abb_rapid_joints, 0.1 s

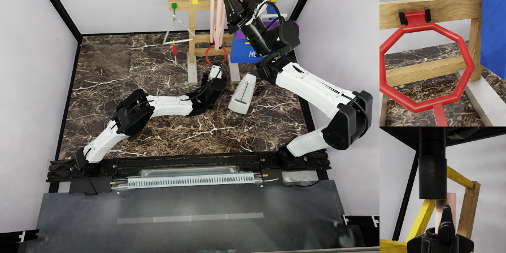R joints 37 82 68 48 -11 -8, 345 -123 508, 57 62 54, 63 -75 20, 17. L joints -66 145 109 19 -48 -11, 382 -140 119, 94 -28 -20, -29 -96 -1, 51. Camera -189 -3 878, 38 -1 -92, -4 -100 -1
T_ROB_R: MoveAbsJ [37.2,82.4,68.4,47.9,-10.7,-7.7], vmax, fine, tool0;
T_ROB_R: g_MoveTo 17.2;
T_ROB_L: MoveAbsJ [-65.5,145.4,109.4,19.3,-47.9,-11.3], vmax, fine, tool0;
T_ROB_L: g_MoveTo 51.3;

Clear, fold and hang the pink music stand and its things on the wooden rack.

T_ROB_R: g_MoveTo 0.0;
T_ROB_L: MoveAbsJ [-66.6,140.2,108.9,14.6,-49.8,-10.7], vmax, fine, tool0;
T_ROB_L: g_MoveTo 10.2;
